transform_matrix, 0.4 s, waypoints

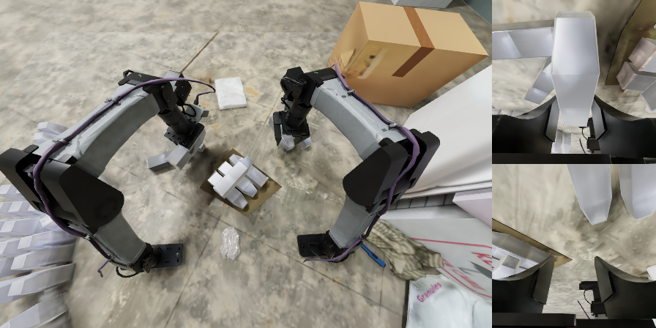R 379 -196 118, 9 -1 -100, -3 -100 1, 67. L 370 194 120, 7 -5 -100, -55 -83 0, 49. Camera 96 -5 613, 37 -5 -93, -6 -100 3
right matrix: 0.995 -0.034 0.089 0.379 -0.032 -0.999 -0.013 -0.196 0.090 0.010 -0.996 0.118; gripper: 0.067
left matrix: 0.831 -0.551 0.069 0.370 -0.549 -0.834 -0.049 0.194 0.085 0.002 -0.996 0.120; gripper: 0.049

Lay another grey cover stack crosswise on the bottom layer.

right matrix: 0.976 0.203 0.077 0.418 0.203 -0.979 0.014 -0.253 0.079 0.002 -0.997 0.098; gripper: 0.068
left matrix: 0.780 -0.623 0.065 0.338 -0.620 -0.782 -0.057 0.130 0.086 0.005 -0.996 0.122; gripper: 0.035
